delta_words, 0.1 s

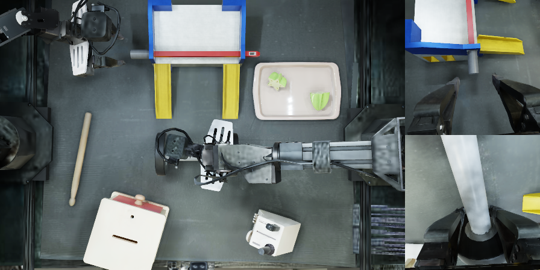R 45 804 -25, -2 100 0, 20 1 98, 36. L -180 750 217, 64 77 0, 1 -1 -100, 51. Camera 854, 1 100 3, 100 -1 0

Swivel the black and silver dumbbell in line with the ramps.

R up 1 ccw 4 tipright 1 close 36 L right 0 tipaway 0 open 1
